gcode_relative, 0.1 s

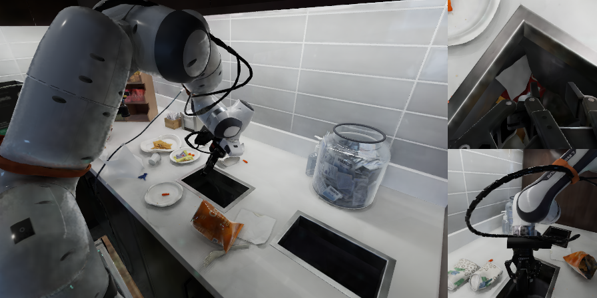R 514 256 34, -29 39 -87, 80 60 0, 35. Camera 43 -365 569, 60 64 -48, 72 -69 -2

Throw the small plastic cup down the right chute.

G91 G1 X-0.3 Y0.4 Z0.4 A0.1 B0.1 C0.0 S67.2
